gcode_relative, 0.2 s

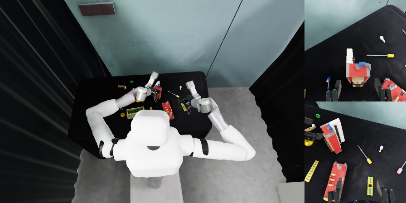R 416 -230 223, 62 31 -72, 45 -89 0, 72. L 518 -17 190, 61 -36 -71, -51 -86 0, 72. Camera -193 4 1278, 48 0 -88, 0 -100 0

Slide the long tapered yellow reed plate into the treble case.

T2 G91 G1 X5.9 Y-4.5 Z-11.8
